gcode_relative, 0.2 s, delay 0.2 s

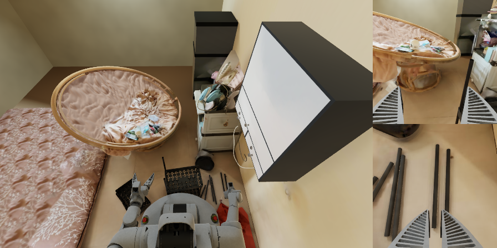R 417 -423 82, 36 0 -93, 6 -100 3, 22. L 402 253 551, 92 0 -39, 0 -100 0, 119. Camera -63 -28 1652, 65 -1 -76, -1 -100 1

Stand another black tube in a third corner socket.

T1 G91 G1 X-0.5 Y0.3 Z-8.7 A-0.1 B0.1 C0.1 S23.7
